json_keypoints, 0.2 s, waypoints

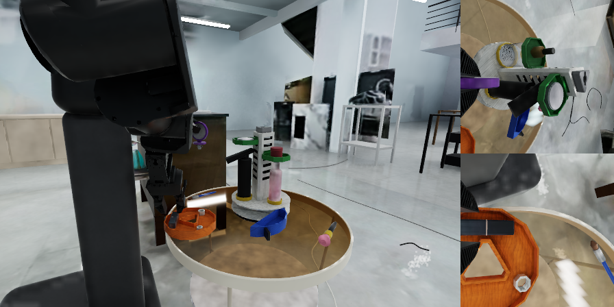R 135 -48 73, 18 46 -87, 93 -36 0, 31. L 289 152 282, 53 -66 -54, -78 -63 0, 10. Camera -2 -698 377, 44 87 -21, 89 -45 1
{"right": {"points": [113.1, -102.9, 177.0, 111.4, -38.4, 72.7, 158.6, -56.8, 72.8]}, "left": {"points": [224.6, 230.7, 346.1, 276.9, 142.6, 281.8, 300.3, 161.6, 281.9]}}

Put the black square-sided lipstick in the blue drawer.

{"right": {"points": [115.5, -97.0, 163.0, 113.7, -32.7, 58.5, 161.4, -51.5, 58.7]}, "left": {"points": [224.4, 230.7, 345.9, 280.5, 145.7, 281.6, 296.1, 158.3, 281.7]}}
